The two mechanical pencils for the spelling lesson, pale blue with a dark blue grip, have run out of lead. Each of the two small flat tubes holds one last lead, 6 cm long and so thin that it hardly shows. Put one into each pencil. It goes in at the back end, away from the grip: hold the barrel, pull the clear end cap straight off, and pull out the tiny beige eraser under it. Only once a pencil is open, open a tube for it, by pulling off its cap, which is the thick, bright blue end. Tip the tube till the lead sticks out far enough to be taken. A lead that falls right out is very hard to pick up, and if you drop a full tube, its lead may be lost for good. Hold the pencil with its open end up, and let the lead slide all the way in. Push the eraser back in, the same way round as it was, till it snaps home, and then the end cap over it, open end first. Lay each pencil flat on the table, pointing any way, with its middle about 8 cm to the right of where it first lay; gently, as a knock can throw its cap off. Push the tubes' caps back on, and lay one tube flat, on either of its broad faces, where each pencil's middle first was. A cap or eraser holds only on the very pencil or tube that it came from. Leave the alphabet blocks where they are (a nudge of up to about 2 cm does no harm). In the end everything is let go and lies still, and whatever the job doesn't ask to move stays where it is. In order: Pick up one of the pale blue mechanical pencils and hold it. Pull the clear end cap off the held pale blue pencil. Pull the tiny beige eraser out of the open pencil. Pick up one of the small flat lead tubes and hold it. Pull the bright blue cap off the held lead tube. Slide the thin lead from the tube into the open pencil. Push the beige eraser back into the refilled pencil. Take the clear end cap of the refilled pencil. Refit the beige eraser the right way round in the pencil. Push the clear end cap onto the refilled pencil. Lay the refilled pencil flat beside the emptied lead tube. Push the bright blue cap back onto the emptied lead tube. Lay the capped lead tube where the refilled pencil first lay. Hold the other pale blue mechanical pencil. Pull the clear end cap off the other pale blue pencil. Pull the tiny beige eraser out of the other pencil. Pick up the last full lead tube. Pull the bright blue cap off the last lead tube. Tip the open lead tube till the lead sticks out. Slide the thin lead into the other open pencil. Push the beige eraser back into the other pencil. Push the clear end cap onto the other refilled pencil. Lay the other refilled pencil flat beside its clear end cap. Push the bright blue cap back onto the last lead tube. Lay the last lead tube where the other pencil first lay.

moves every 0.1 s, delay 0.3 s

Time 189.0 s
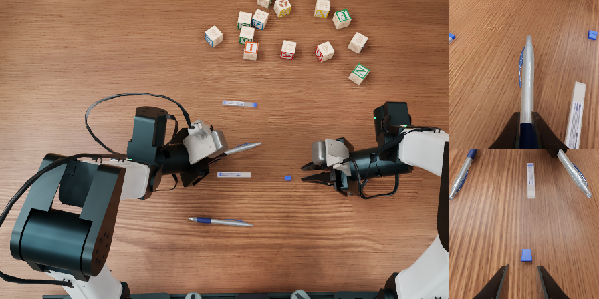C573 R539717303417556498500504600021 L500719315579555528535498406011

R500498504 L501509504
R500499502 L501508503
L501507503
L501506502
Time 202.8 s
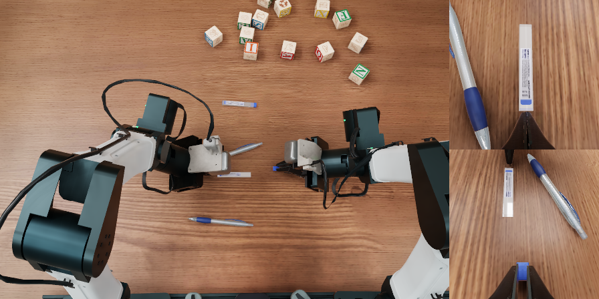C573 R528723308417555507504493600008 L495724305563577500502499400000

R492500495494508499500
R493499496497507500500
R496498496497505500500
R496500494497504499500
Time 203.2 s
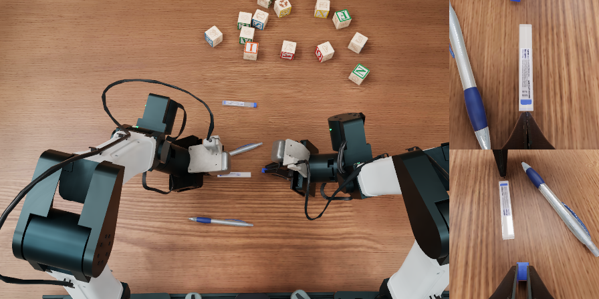C573 R521724307418556512514500599008 L495724305563577500502499400000

R495501493
R496500494
R499501494498501500500
R499501494
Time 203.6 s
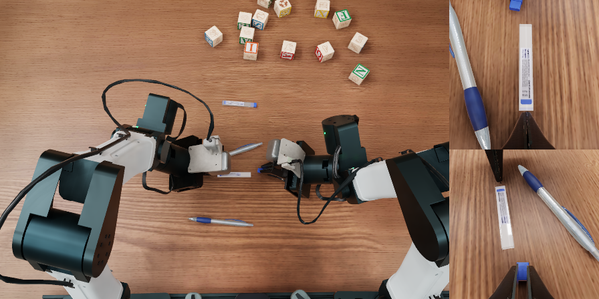C573 R520724307418556514518502598008 L495724305563577500502499400000

R499501495
R499501495
R500501495
R500501495
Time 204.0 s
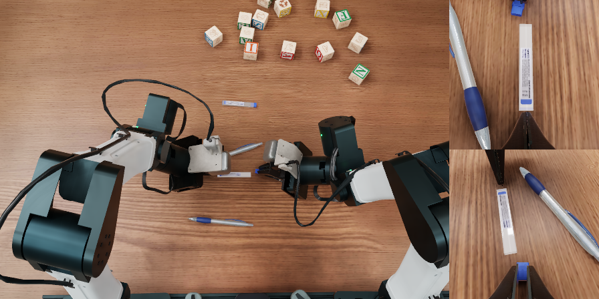C573 R518724307419556514518502598008 L495724305563577500502499400000

R500501495
R501501495
R501501496
hold
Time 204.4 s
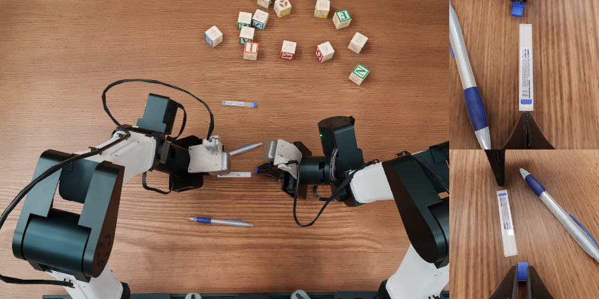C573 R518724307418556514518502598008 L495724305563577500502499400000

hold
R499500499
R497500500501501499500
R496500499
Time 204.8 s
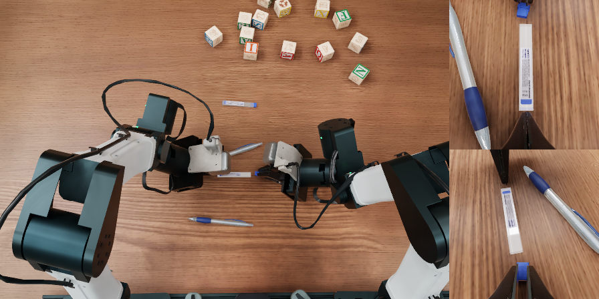C573 R518725306418556514519503598008 L495724305563577500502499400000

R496501500
hold
hold
hold
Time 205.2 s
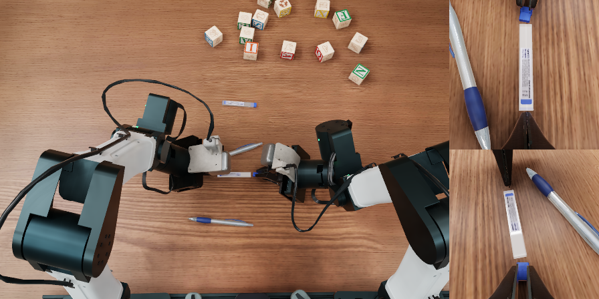C573 R517725305418556514518503598008 L495724305563577500502499400000

hold
hold
hold
hold
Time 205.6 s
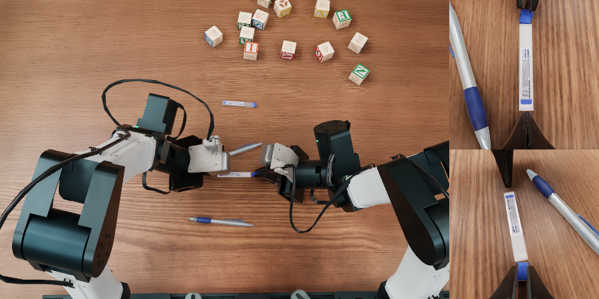C573 R516725305419556514519503598008 L495724305563577500502499400000

hold
R499501502
R498501501
R497501501
R497502499
R497502498
R497502497
R498502496
R498502496
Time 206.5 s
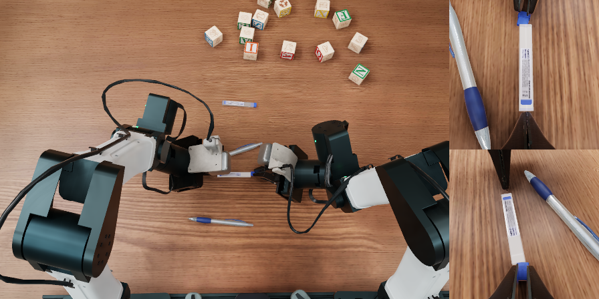C573 R516725306419557516520501598008 L495724305563577500502499400000

R497502496
R496502496
R496502497
R496502497
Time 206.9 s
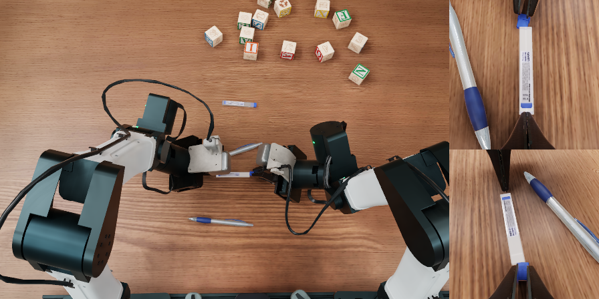C573 R515725306419557516520501598008 L495724305563577500502499400000

R496502497
R496502497
R497502497
R497502497
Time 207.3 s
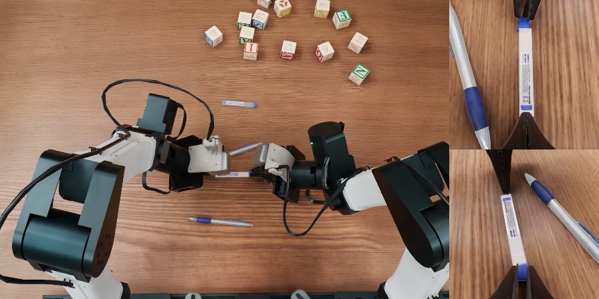C573 R514725305420557517521501598008 L495724305563577500502499400000

R497502497
R497502497
R497502497
R497502497
R498502497
R497502496498495501500
R496502495498492501500
R495501497498490501500
R496501498500489501500
R496501500501489501500
